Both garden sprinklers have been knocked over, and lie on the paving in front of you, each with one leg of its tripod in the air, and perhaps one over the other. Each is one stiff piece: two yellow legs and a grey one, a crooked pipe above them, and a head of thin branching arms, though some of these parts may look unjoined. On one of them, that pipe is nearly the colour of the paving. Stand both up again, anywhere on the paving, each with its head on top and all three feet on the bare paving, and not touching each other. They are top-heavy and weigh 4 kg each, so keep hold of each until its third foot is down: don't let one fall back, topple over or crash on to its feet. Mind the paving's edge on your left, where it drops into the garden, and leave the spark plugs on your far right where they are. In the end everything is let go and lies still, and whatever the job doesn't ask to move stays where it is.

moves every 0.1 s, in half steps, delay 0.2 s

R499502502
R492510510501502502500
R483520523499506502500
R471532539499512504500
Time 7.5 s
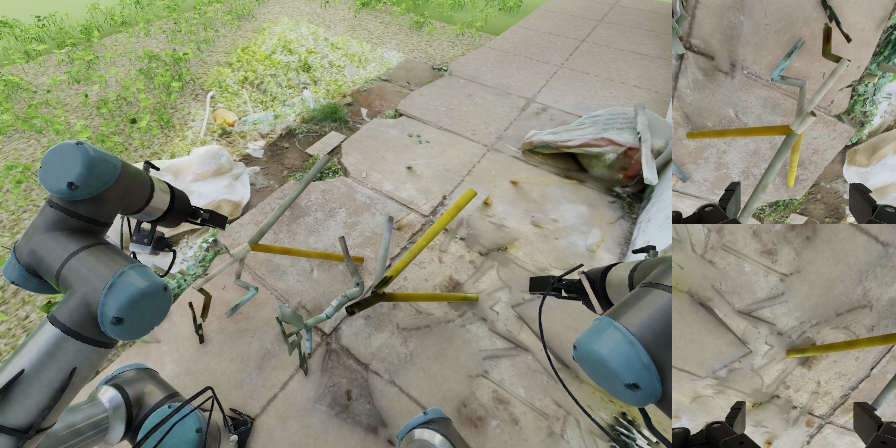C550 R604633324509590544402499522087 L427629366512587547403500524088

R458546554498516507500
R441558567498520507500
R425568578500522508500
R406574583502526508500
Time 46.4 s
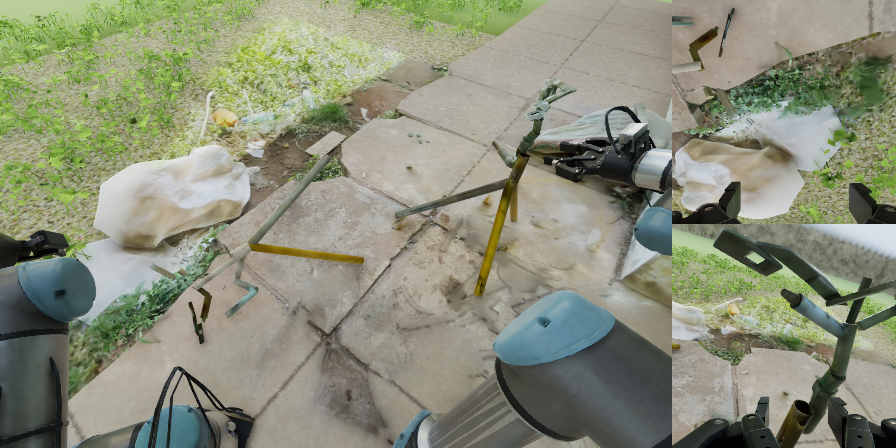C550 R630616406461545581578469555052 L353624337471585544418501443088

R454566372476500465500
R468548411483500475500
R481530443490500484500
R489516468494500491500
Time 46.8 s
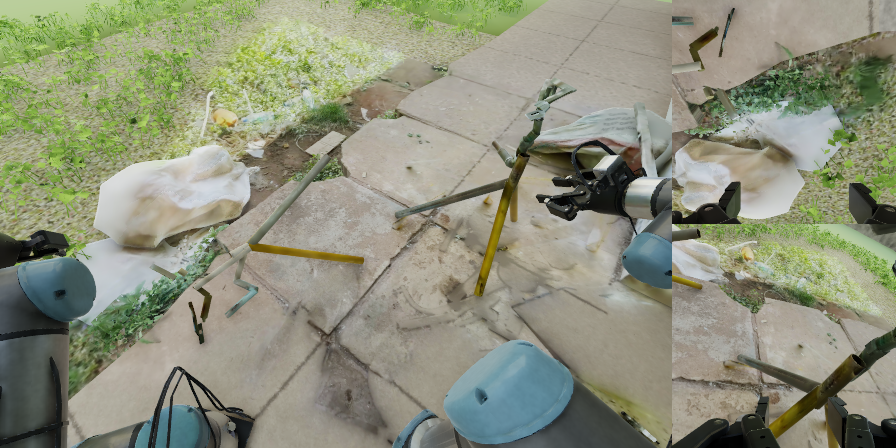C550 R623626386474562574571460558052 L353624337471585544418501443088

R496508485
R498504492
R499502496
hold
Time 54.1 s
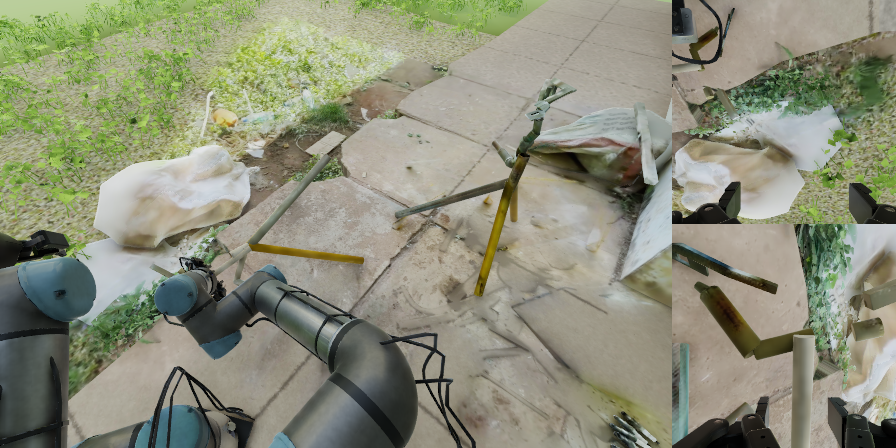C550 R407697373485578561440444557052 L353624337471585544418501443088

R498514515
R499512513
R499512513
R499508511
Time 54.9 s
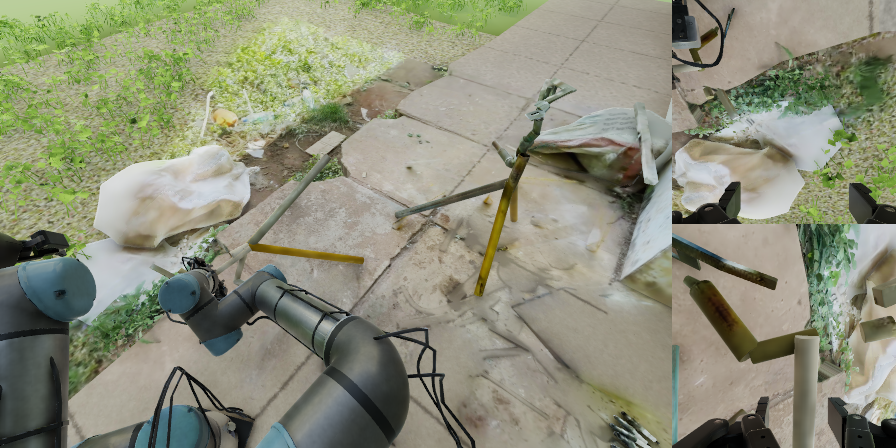C550 R406701375485578561440444557052 L353624337471585544418501443088

R500506508
R500506508
R500506508
R500506508
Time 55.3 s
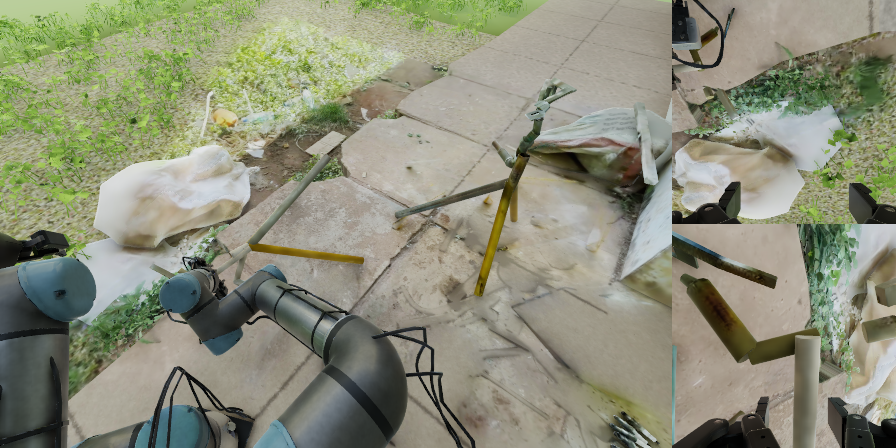C550 R406702376485578561440444557052 L353624337471585544418501443088

R500506508
R500506508
R500506508
R500506508
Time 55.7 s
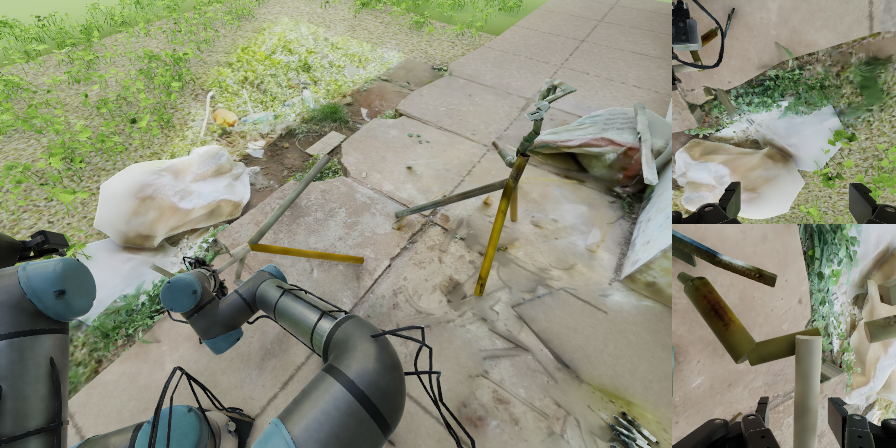C550 R406702377485578561440444557052 L353624337471585544418501443088

R500504508
R500502506500502500460
R502502506500502500460
R501500504500502500460
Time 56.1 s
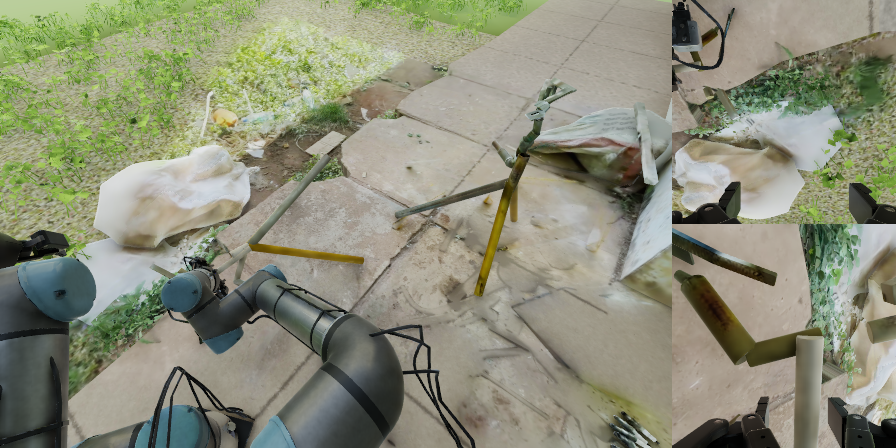C550 R406703377485578561440444557052 L353624337471585544418501443088

hold
R502500501498500501460
R502500501500500500473
R502504499498500499481
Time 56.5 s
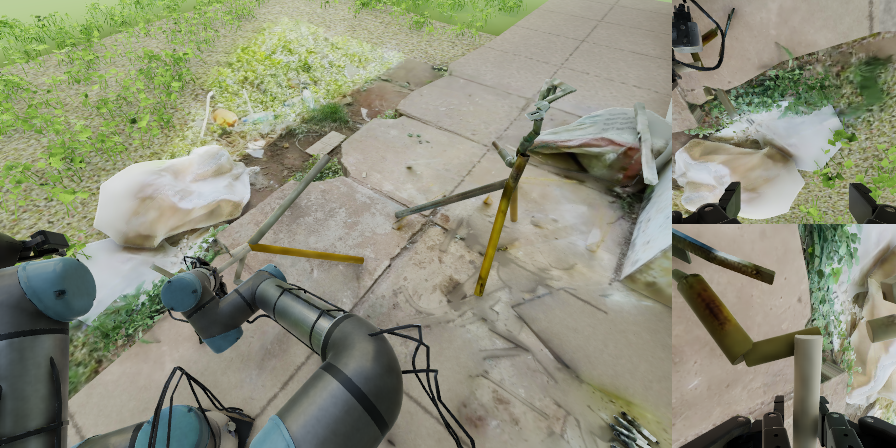C550 R406703378486577562441443557023 L353624337471585544418501443088

R502504499498500499481
R502504499498500499481
R502504499
R502502499
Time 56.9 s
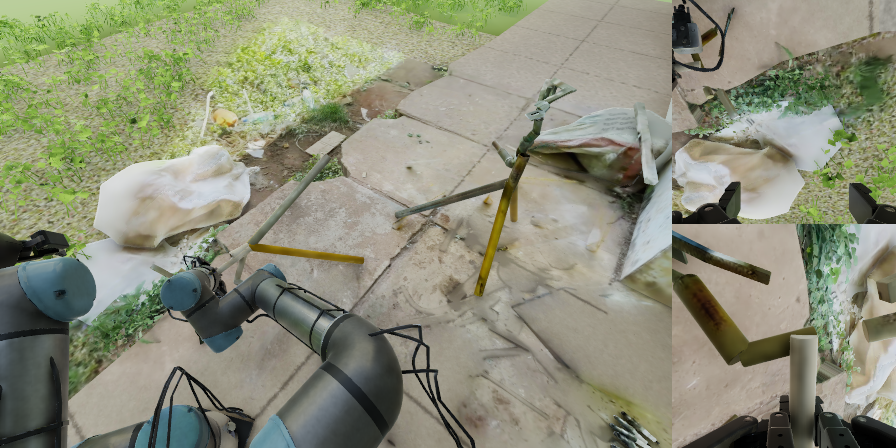C550 R406703378486578562441444557019 L353624337471585544418501443088

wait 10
R504496501
R505490503499500502490
R507478504495500505490
R512466507494500508490
R516450512492500510490
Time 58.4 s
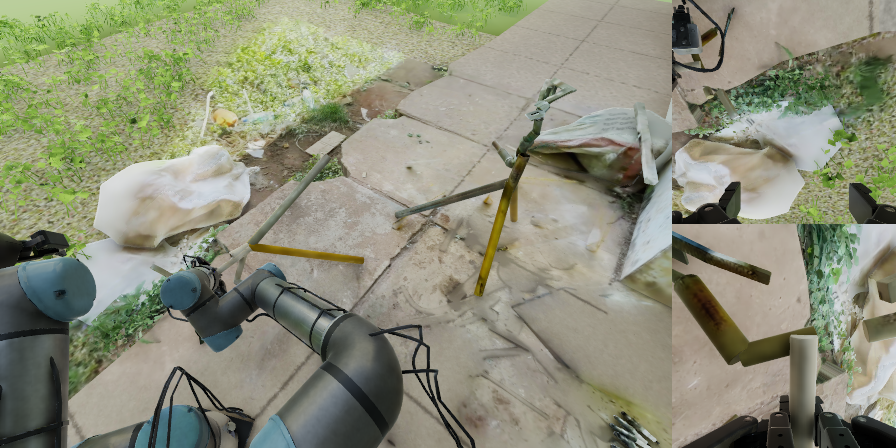C550 R406703378486578561441444558019 L353624337471585544418501443088

R519432516491500513490
R523410523492500519490
R525398524491500521490
R531384531493502529490
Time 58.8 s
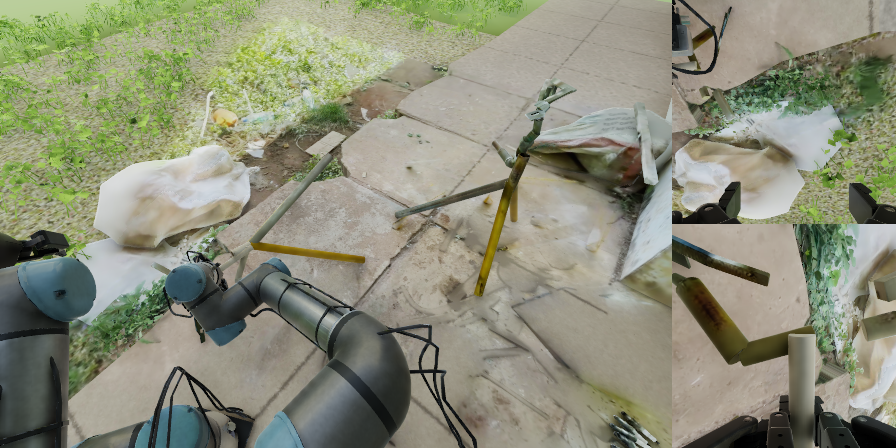C550 R407701379483580557442445560019 L353624337471585544418501443088

R534374536497502536490
R542362543501504543490
R548354549503504551490
R556348556506506554490
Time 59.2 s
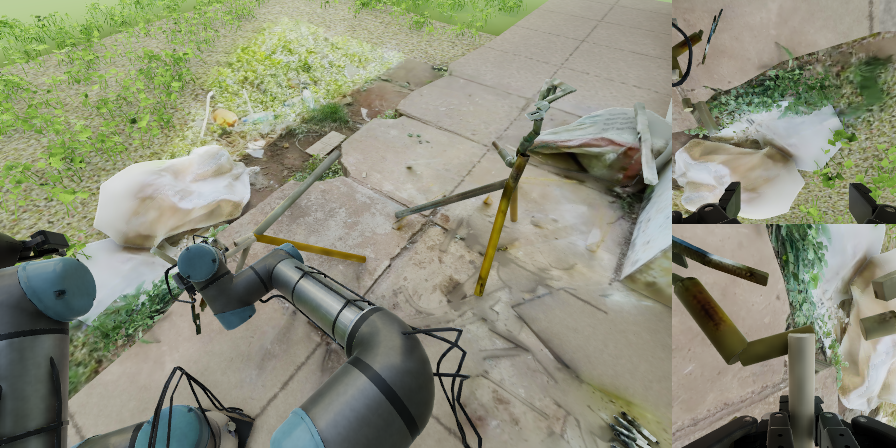C550 R411690382475581554448442563019 L353624337471585544418501443088

R561346560507506556490
R550376549507506544490
R555380552507508544490
R558380555506508546490
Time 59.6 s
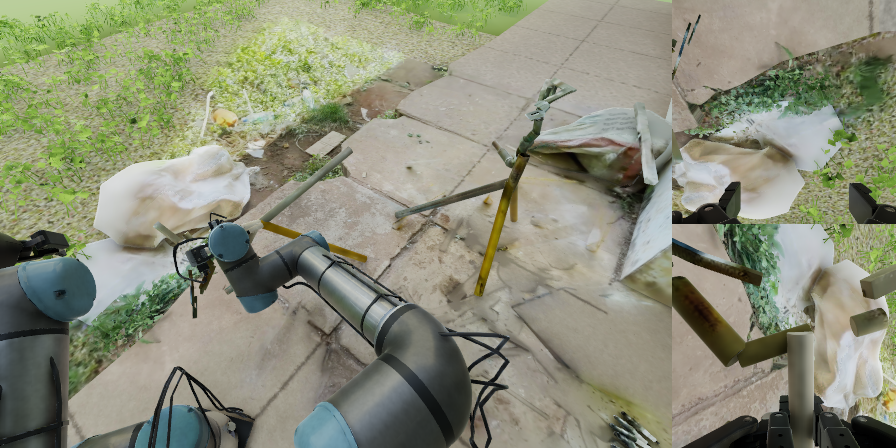C550 R416675388460574555463433564019 L353624337471585544418501443088

R568374561507510550490
R576368569506512552490
R586370575506514554490
R591374579506516554490
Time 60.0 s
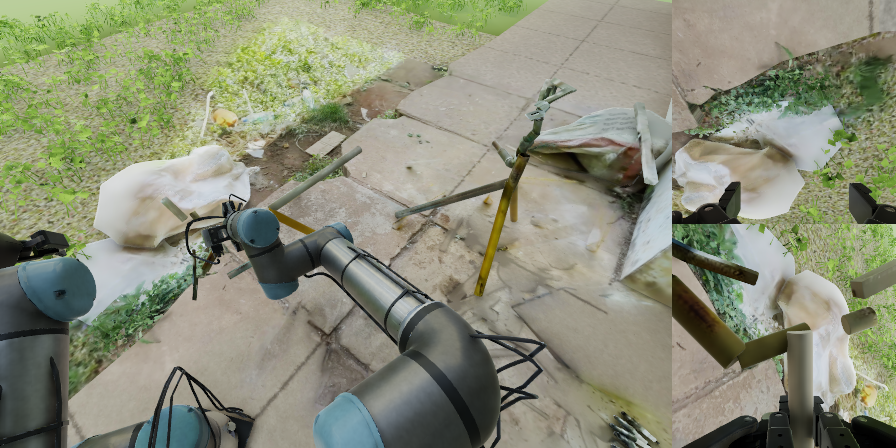C550 R423662394450565557478426564019 L353624337471585544418501443088

R598380582504518555490
R601386585504520555490
R589406572503518545490
R573428557503514534490
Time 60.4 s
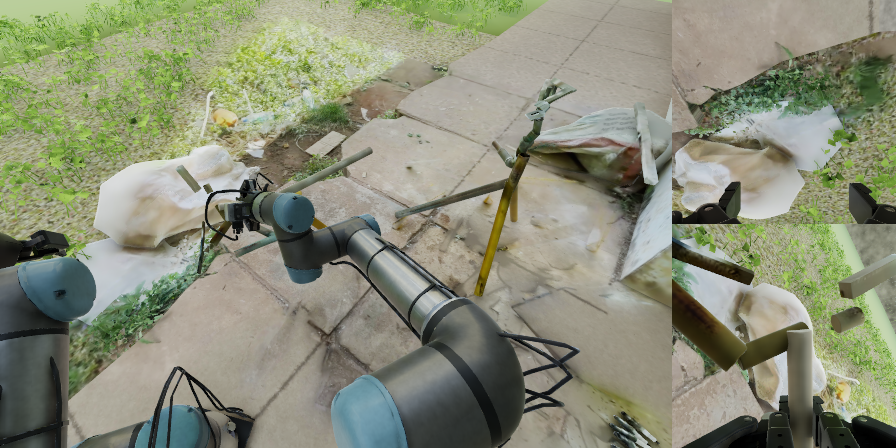C550 R433649403440552562499423564019 L353624337471585544418501443088

R557446543500510525490
R544460532501506518490
R536466528499506513490
R533472524501504510490
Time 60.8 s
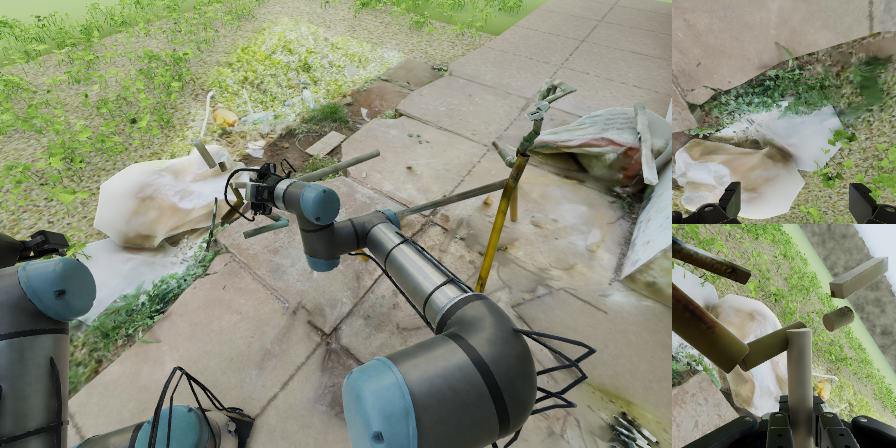C550 R441641410437542565514424563019 L353624337471585544418501443088

R528476521500504508490
R526478520500504508490
R524480519500504508490
R521482517500504508490
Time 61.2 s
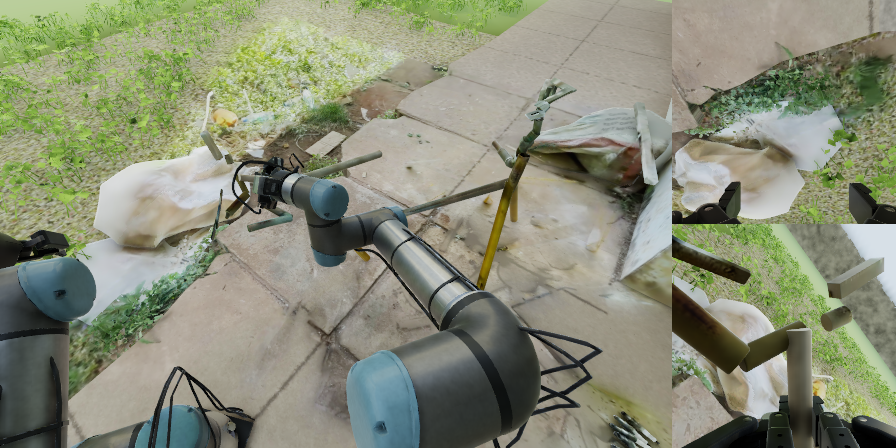C550 R445637413436539566520425563019 L353624337471585544418501443088

R518484514502504506490
R516486512
R515488510501502504490
R515488510
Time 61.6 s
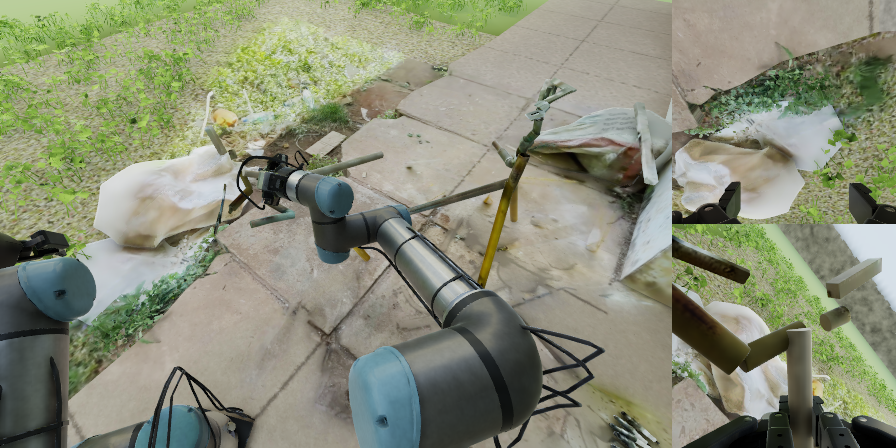C550 R447636415436537567523426564019 L353624337471585544418501443088

R515488510499500502490
R513490509
R513490509
R512490507499500502490
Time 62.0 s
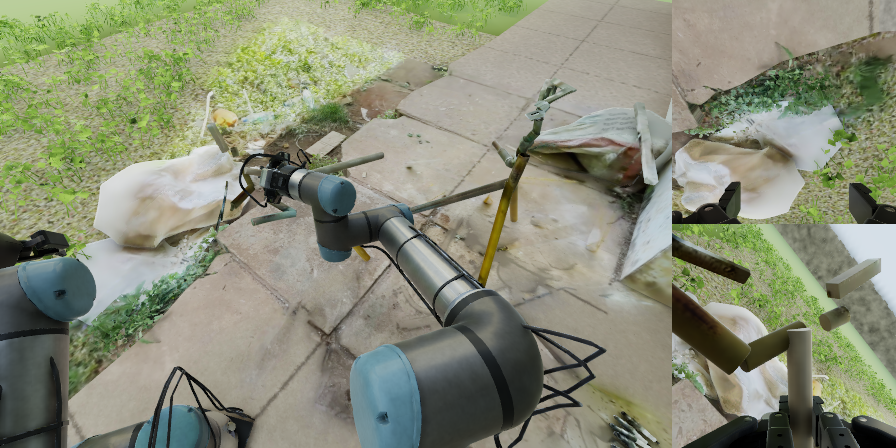C550 R448635416435537567524427564019 L353624337471585544418501443088

R512492507
R512492507
R510492508
R510492508501502502490
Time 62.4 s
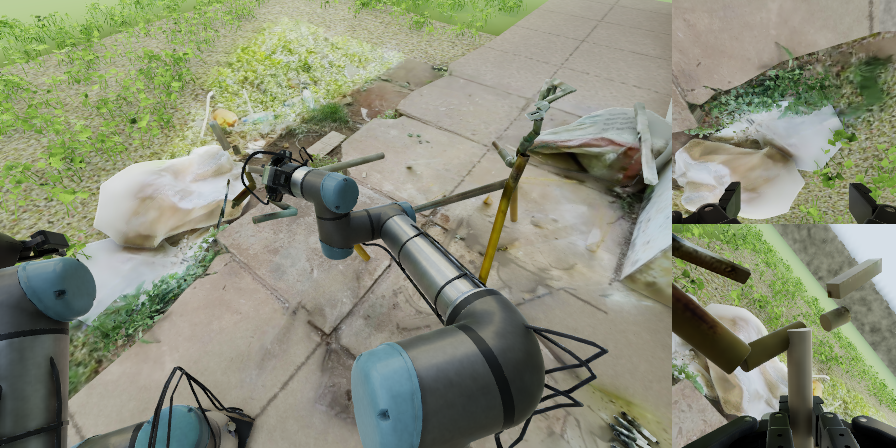C550 R449634417435537566524428564019 L353624337471585544418501443088

R510492508
R510492508499502502490
R510492508
R510492508
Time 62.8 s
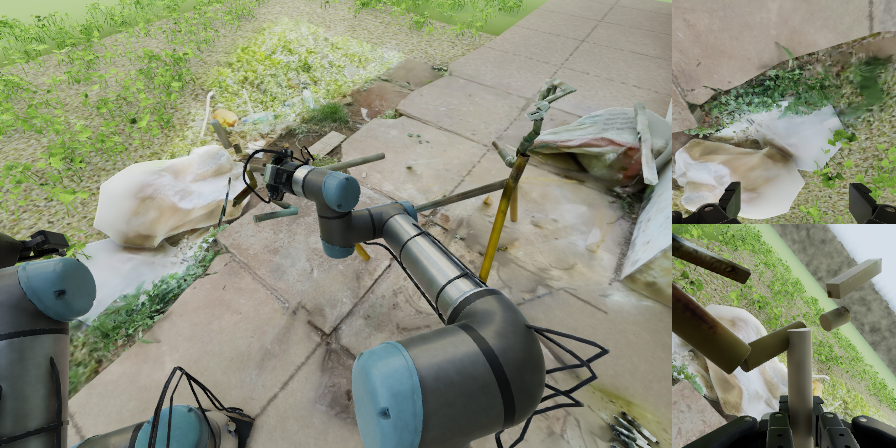C550 R450634417435537566525428565019 L353624337471585544418501443088

R510492508
R510494506
R507494504
R507494504
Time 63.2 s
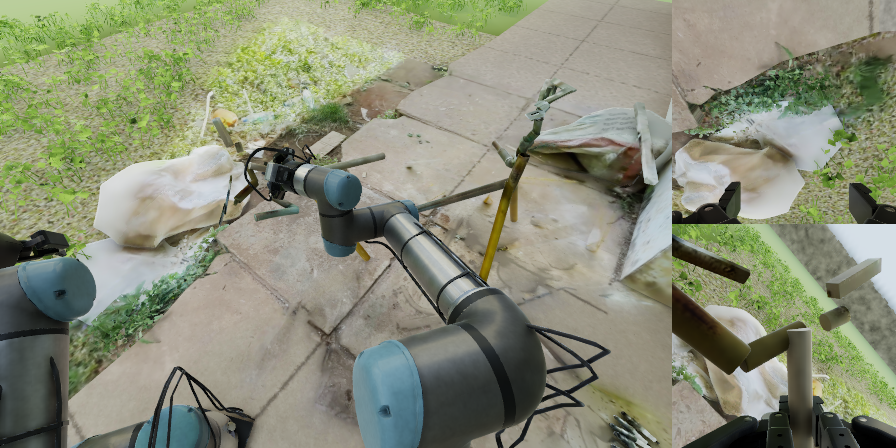C550 R450633418435537566526429565019 L353624337471585544418501443088

R507496502
R505496503
R505496503
R505496503
R505496503
R505496503
R515492509499500504490
R523486517497500505490
R531482523496500507490
R528484520496500507490
R531484523496500507490
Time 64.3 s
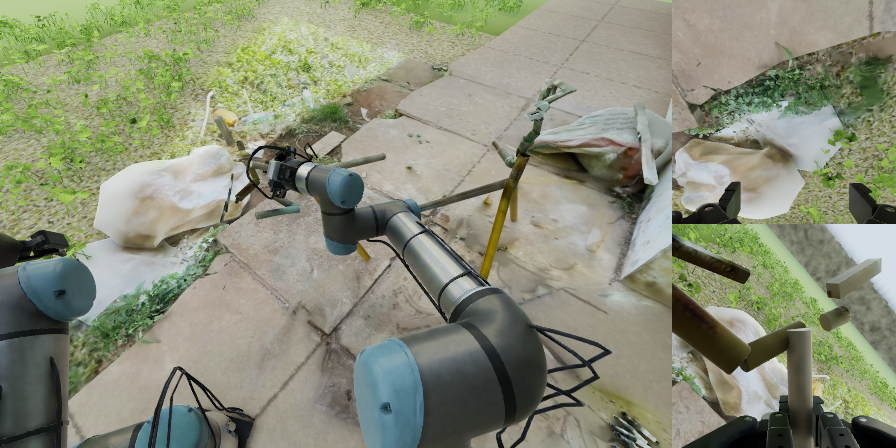C550 R452632419434536566527429566019 L353624337471585544418501443088

R533484524494502508490
R536482526494502508490
R539482529494502508490
R541482529492500510490
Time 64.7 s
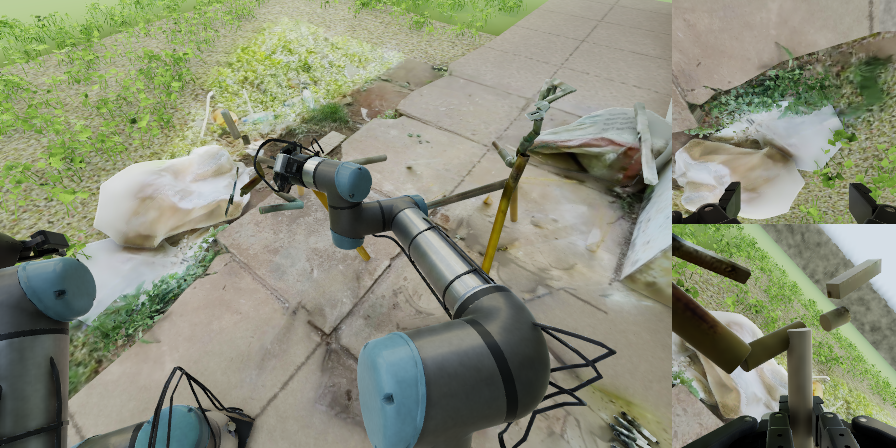C550 R455630421433536565529432567019 L353624337471585544418501443088

R541482531492500510490
R533484524494500508490
R533486524494500508490
R534486526494500508490
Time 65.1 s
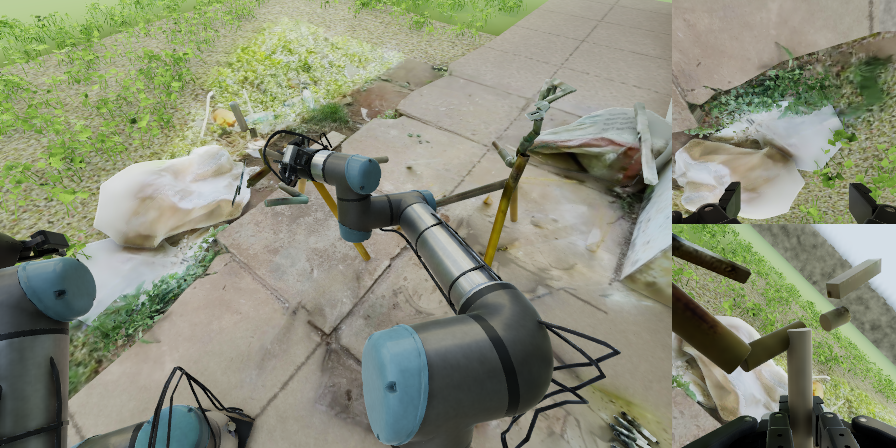C550 R459628424431535564531435569019 L353624337471585544418501443088

R536486528494500508490
R539486529492502508490
R541486531492502510490
R541486531492502510490
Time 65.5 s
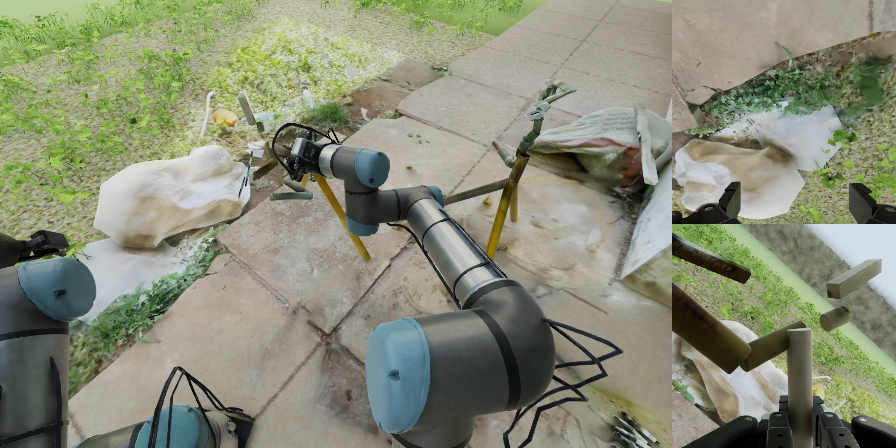C550 R462626427430534563533438571019 L353624337471585544418501443088

R533490524494500508490
R533490524494500508490
R534492526494500508490
R536492528494500508490
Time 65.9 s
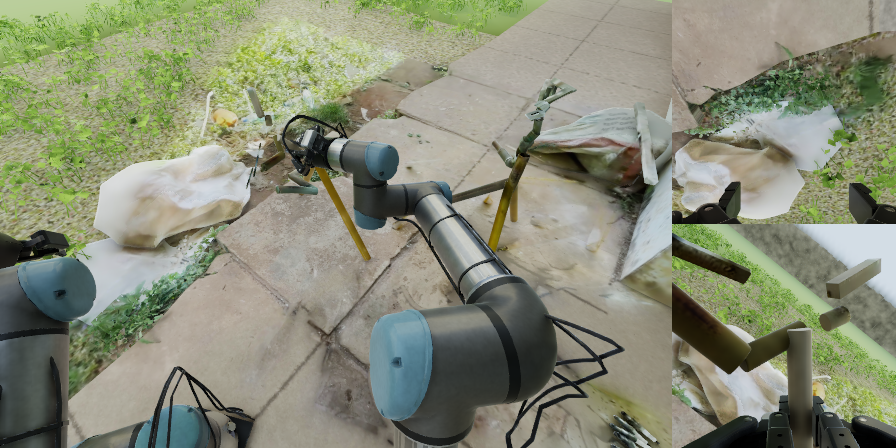C550 R467624431429533562536442573019 L353624337471585544418501443088

R539490529492500508490
R541490531492500508490
R541492531492500508490
R533494524494500508490
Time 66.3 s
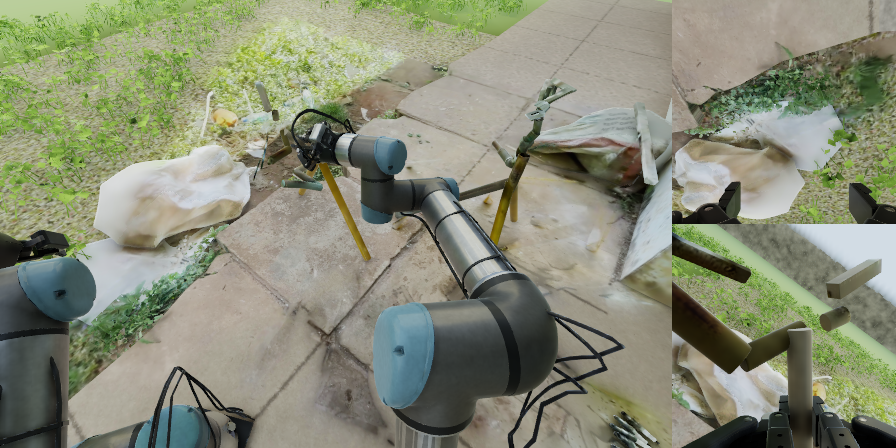C550 R471623434428532561538445574019 L353624337471585544418501443088

R533494524494500508490
R534496526494500508490
R536496528492500508490
R539496529492500510490
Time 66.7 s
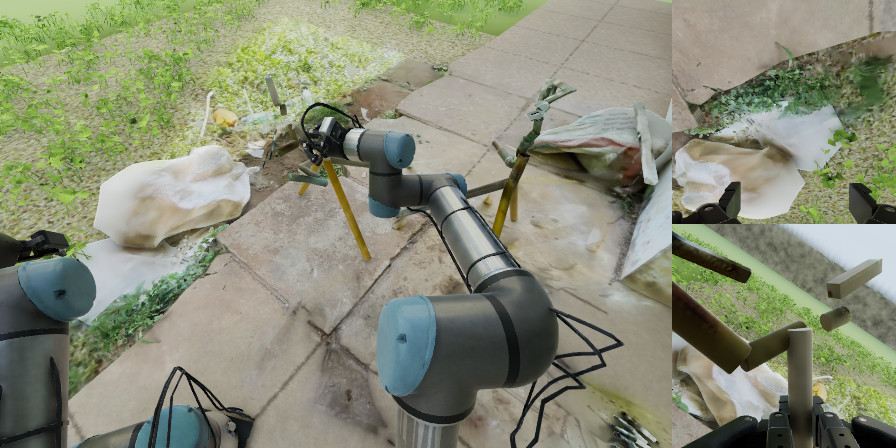C550 R475622437427532560540448576019 L353624337471585544418501443088

R541496531492500510490
R541496531492500510490
R533498524494500508490
R533498524494500508490
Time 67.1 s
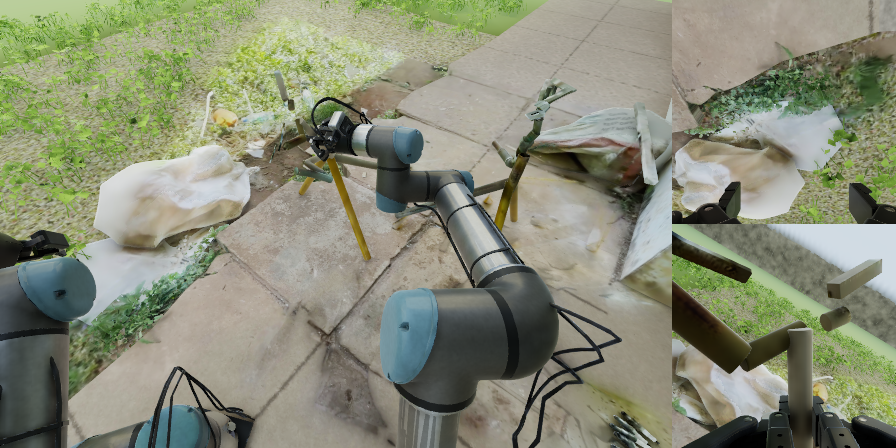C550 R478621440425531559541451577019 L353624337471585544418501443088

R531500523494500508490
R531500525494500508490
R531500525493500506490
R531502523493500506490
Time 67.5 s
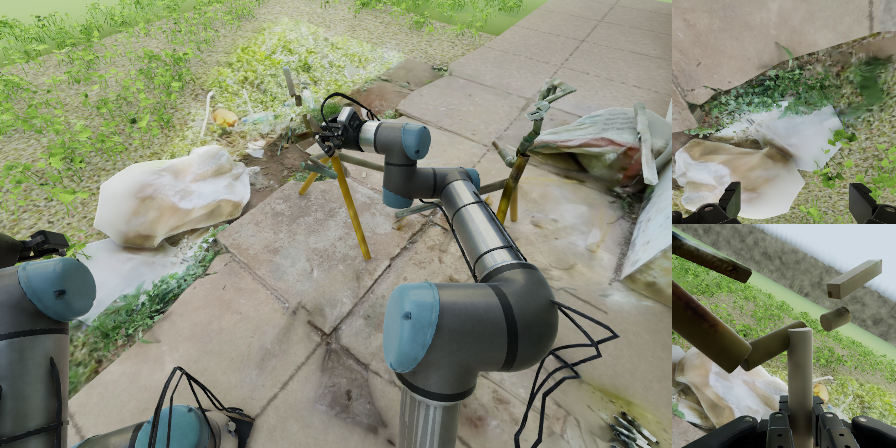C550 R483620443424529558543455578019 L353624337471585544418501443088

R528502521493500506490
R525502518493500506490
R523502517495500505490
R521502515495500505490
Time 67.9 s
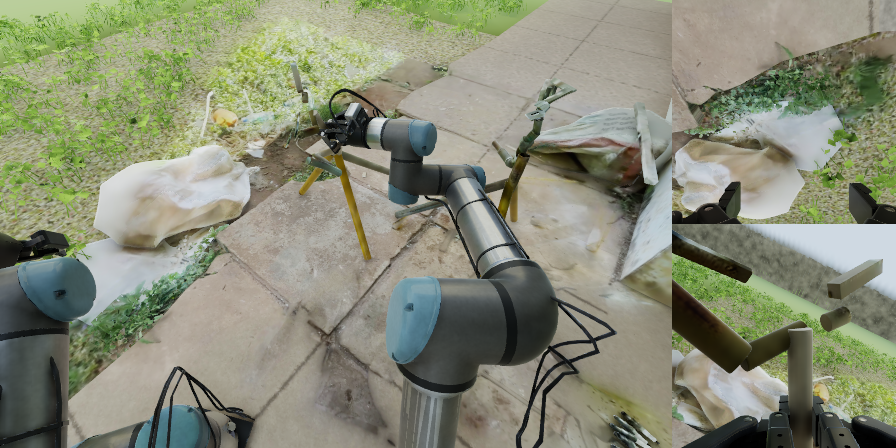C550 R486619445424529558544458579019 L353624337471585544418501443088

R518504514495500505490
R515504510
R513504509
R513504509
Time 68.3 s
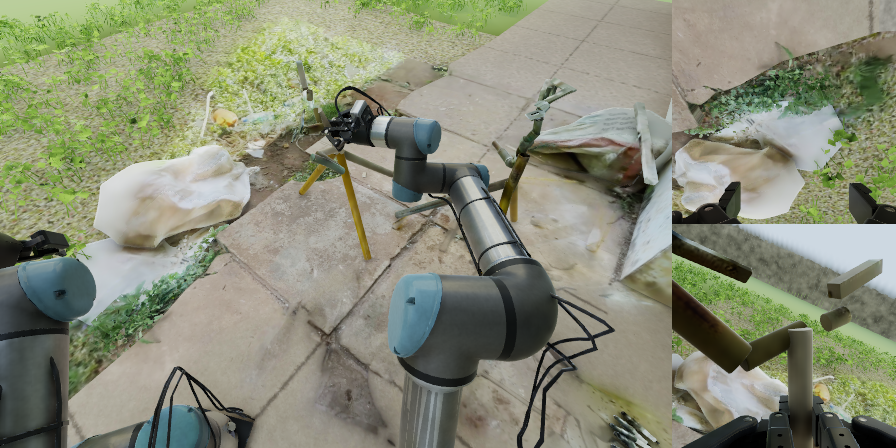C550 R489619448423528557545461580019 L353624337471585544418501443088

R511504510497500503490
R511504510
R510504508
R510504508
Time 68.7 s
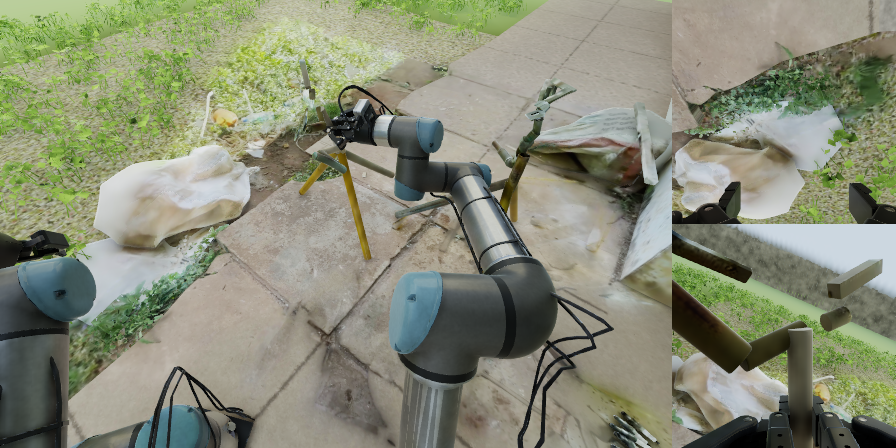C550 R490619449423527557546462580019 L353624337471585544418501443088

R508504506
R508504506499500502490
R508504506
R507504504
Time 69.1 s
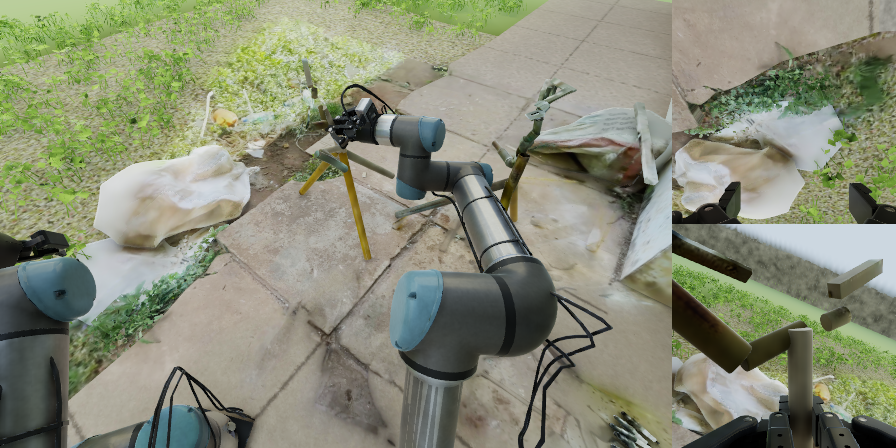C550 R491619450422527557546463581019 L353624337471585544418501443088

R507504504497500503490
R507504504
R507504504
R508504506
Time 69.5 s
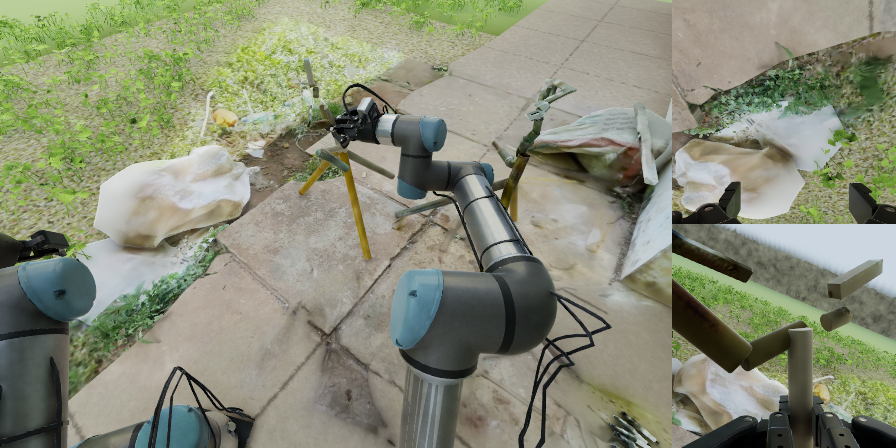C550 R492619450422527557546464581019 L353624337471585544418501443088

R508504506
R508504506
R505504505
R503504503
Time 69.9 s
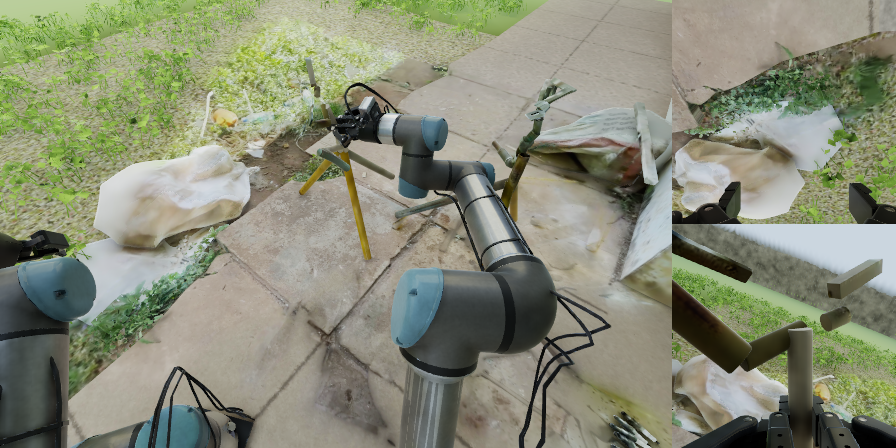C550 R493619451422527557547465581019 L353624337471585544418501443088

R502504501
R500504500
R500504500
R500504500
R500504500
R500504500
R508504508497500503490
R518506514495500505490
R526506522494500508490
R524506519494500508490
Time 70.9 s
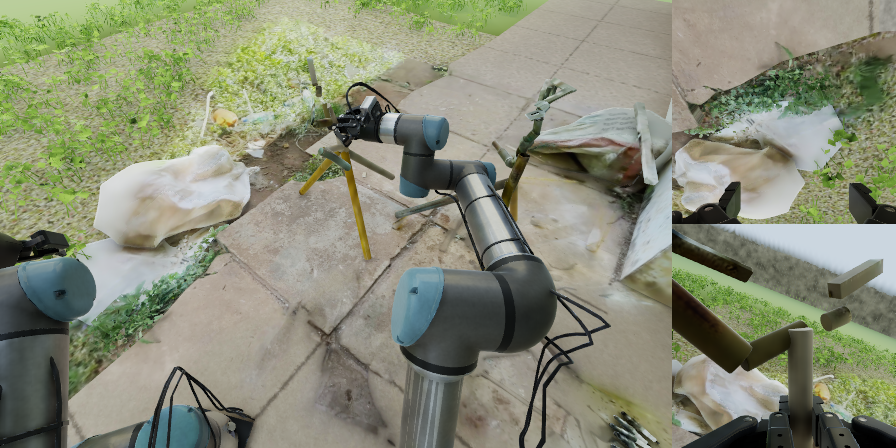C550 R494619451422527557547465581019 L353624337471585544418501443088

R526506522494500508490
R529508523492500508490
R531508525492500508490
R534508526492500508490
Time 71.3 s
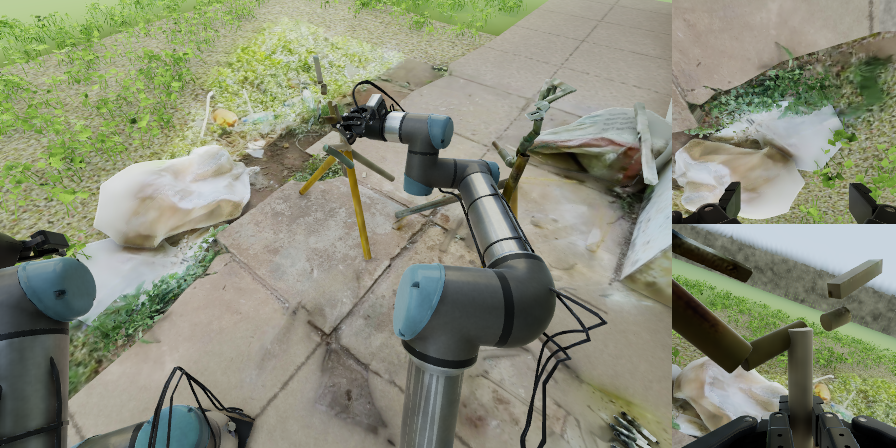C550 R497619454421525556548468582019 L353624337471585544418501443088

R534508526492500508490
R532510527492500508490
R529510523492500508490
R526510522494500508490
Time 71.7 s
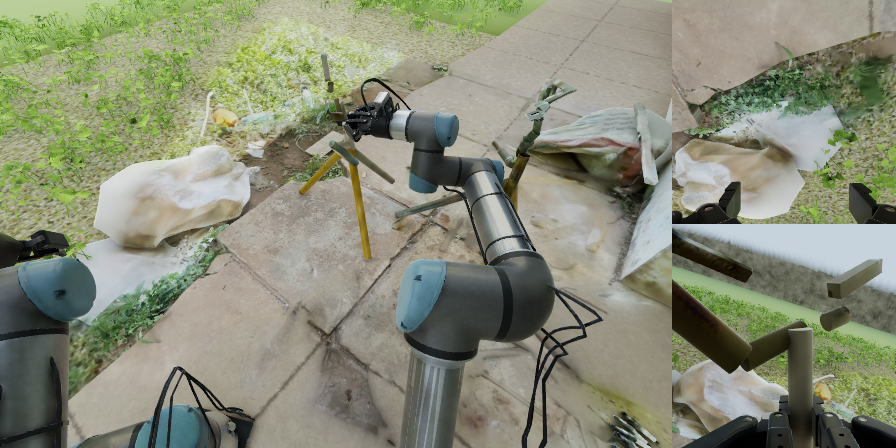C550 R501619457421524556549472582019 L353624337471585544418501443088

R524510521493498506490
R521510517493498506490
R519510516495498505490
R516508514495500505490
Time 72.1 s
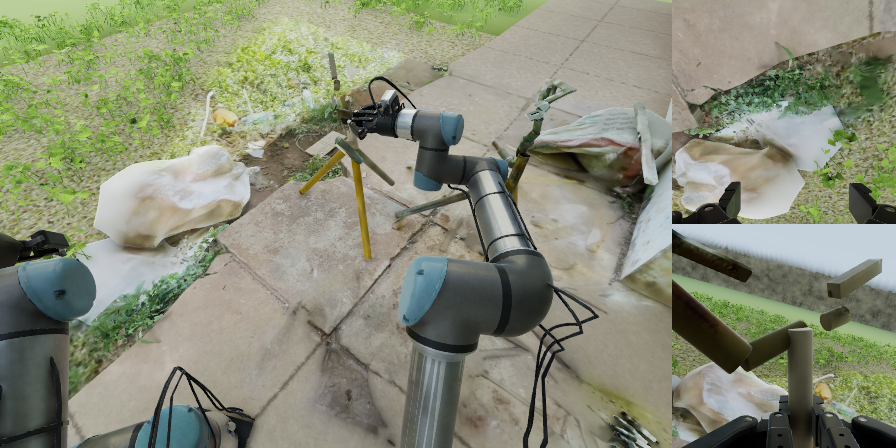C550 R505619460420523555550476583019 L353624337471585544418501443088

R514508513495500505490
R513508511495500505490
R511508510
R511508510
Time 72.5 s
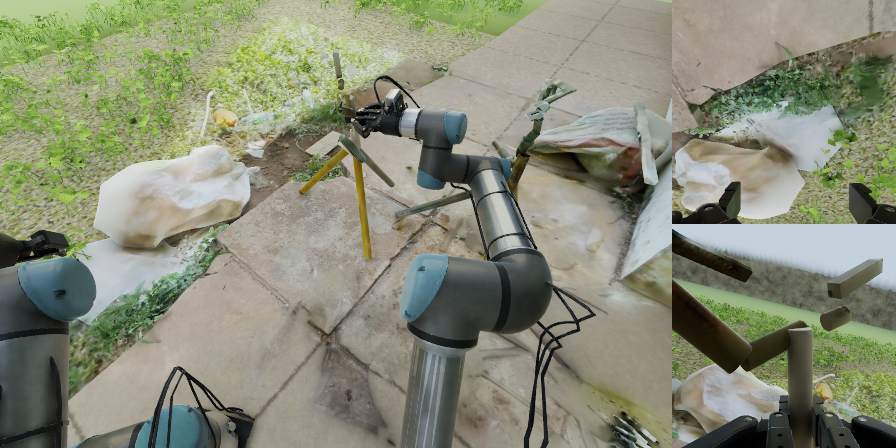C550 R507620462419522555551478583019 L353624337471585544418501443088

R508508508
R506508507
R506508507497498503490
R505508505
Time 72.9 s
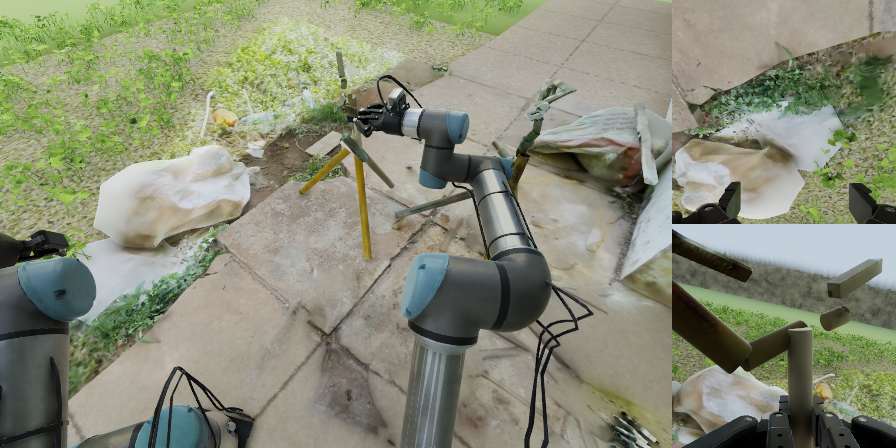C550 R509620463419522555551480584019 L353624337471585544418501443088

R505508505
R503508503
R503508503
R503508503
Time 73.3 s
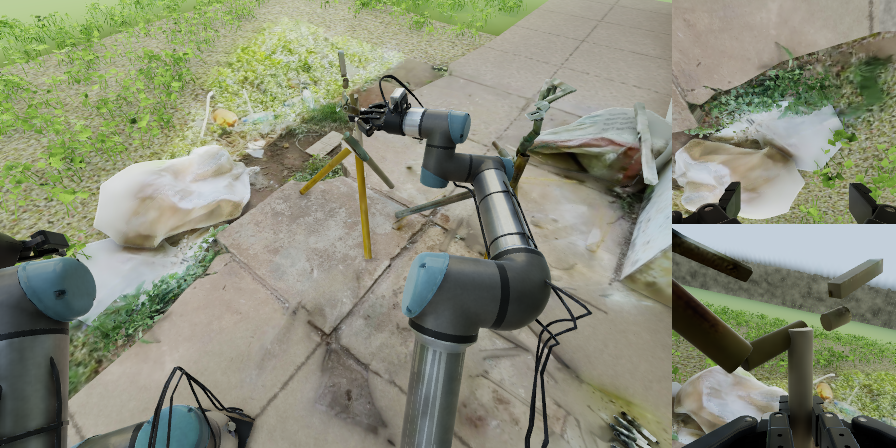C550 R510620464419522554551481584019 L353624337471585544418501443088

R503508505497500503490
R505508505
R505508505
R503508505
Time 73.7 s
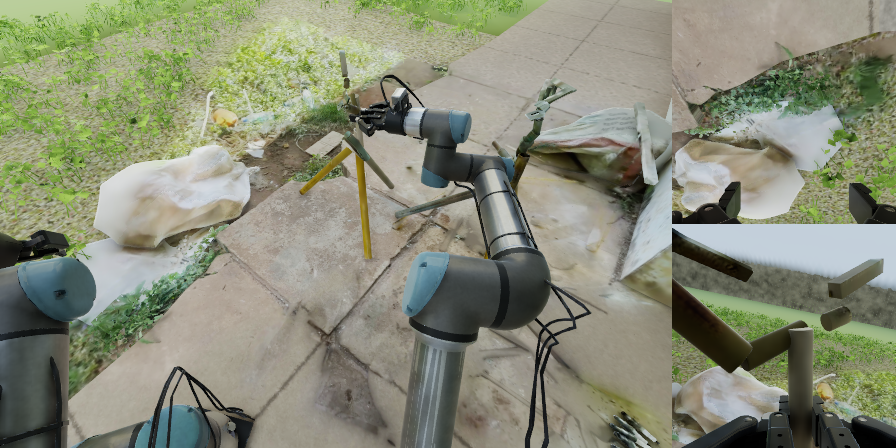C550 R510620464419521554551481584019 L353624337471585544418501443088

R503508503
R503508503
R503508503
R501506502
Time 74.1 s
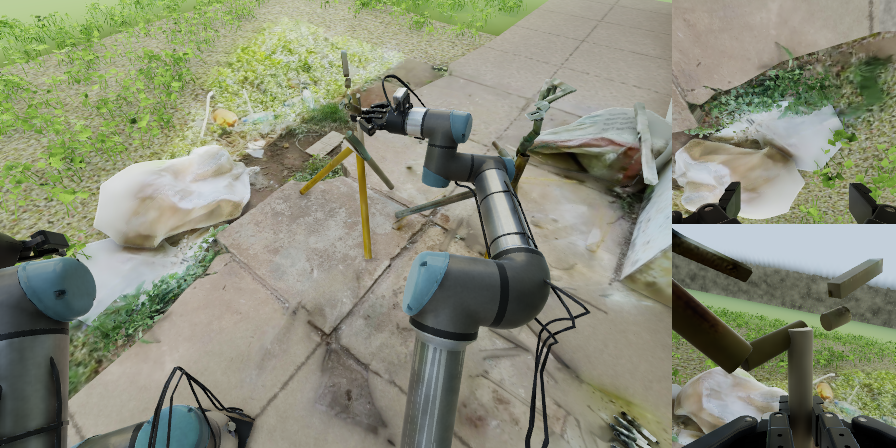C550 R511621465419521554551482584019 L353624337471585544418501443088

R501506502
R498506501
R498506501
R498506499
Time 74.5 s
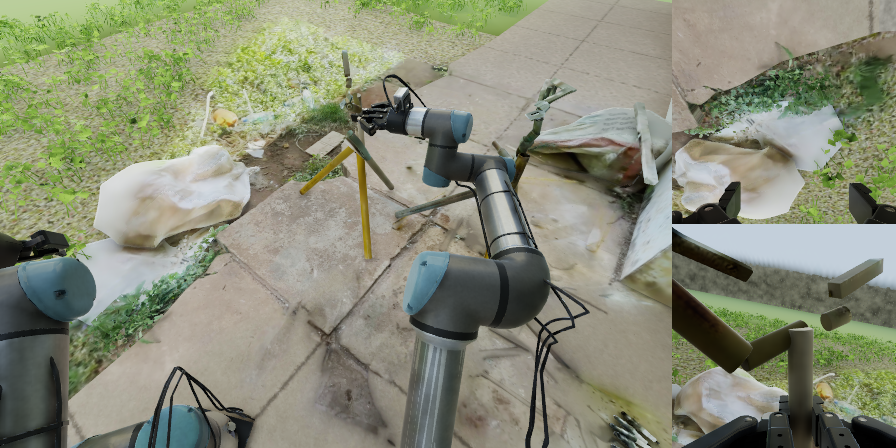C550 R512621465419521554551483584019 L353624337471585544418501443088

R498506499
R498506499
R498506501499498502490
R501506502
R501506502
R503508503
R503508503497500503490
R503508503
R503508503
R503508503
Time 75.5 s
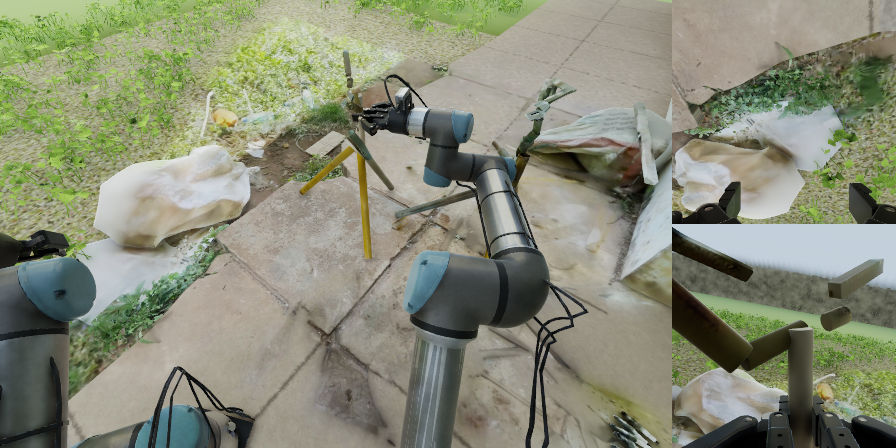C550 R512621466418521554551483584019 L353624337471585544418501443088

R500500500500500500490
R500500500
R500498500
R499498502
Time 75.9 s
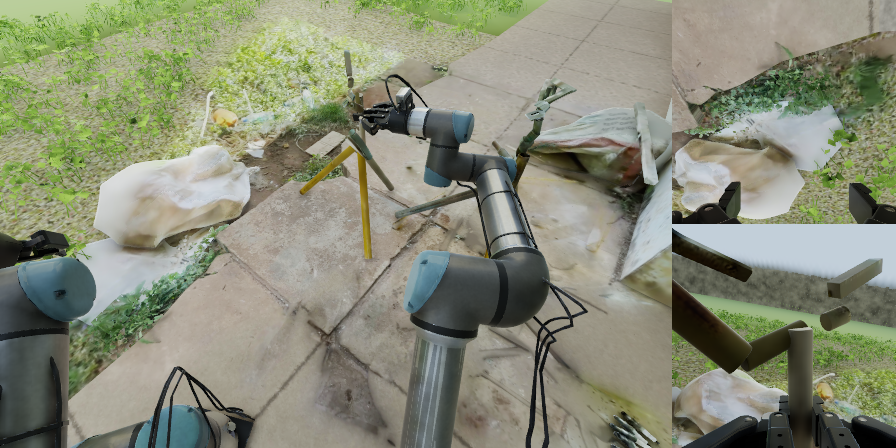C550 R513621466418521554552484584019 L353624337471585544418501443088

hold
R499498502500500500533
R498498501500500500533
R500498500500500500533
R500498500500500500533
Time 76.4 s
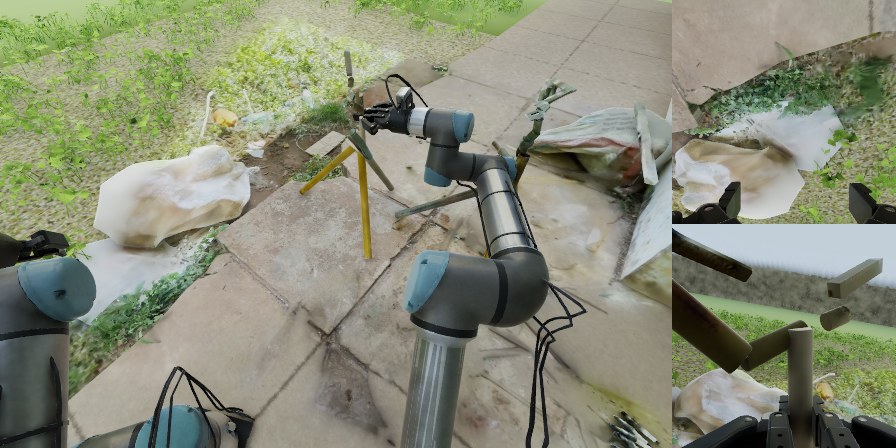C550 R513621466418521554552484584019 L353624337471585544418501443088

R498498499500500500527
R498498499500500500513
hold
hold
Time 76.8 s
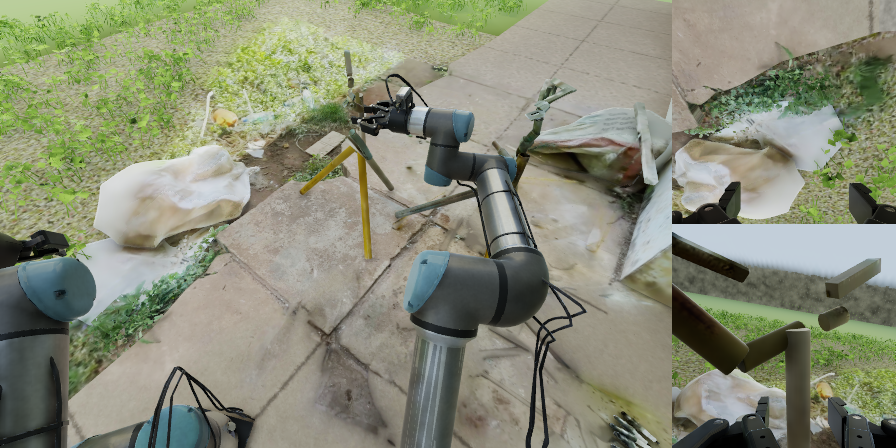C550 R513621467419521554552484584052 L353624337471585544418501443088

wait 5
R511496493
R520494489
R528494482
R534492481
R534494481
